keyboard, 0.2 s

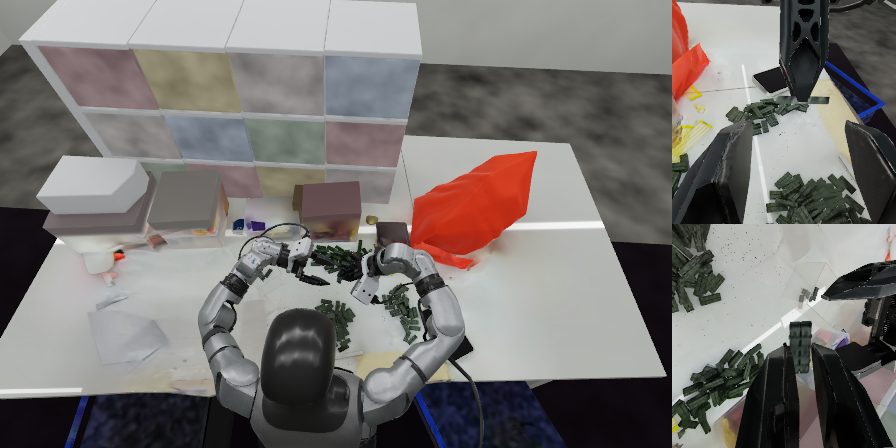R 27 841 404, -69 72 9, -70 -69 20, 11. L -9 845 414, 94 27 -21, -20 -8 -98, 53. Camera 1073, 1 83 56, 100 -1 0

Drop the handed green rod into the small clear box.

R> r1 x11
